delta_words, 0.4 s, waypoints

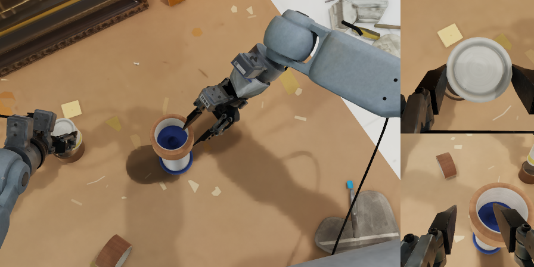R -19 925 299, -63 65 -43, -56 0 83, 42. L -330 1026 341, 10 83 55, 98 0 -18, 61. Camera 1190, 0 95 31, 100 0 0

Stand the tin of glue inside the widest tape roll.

R right 83 up 2 away 47 cw 7 open 1 L right 126 up 105 near 3 tipaway 1 cw 7 close 40
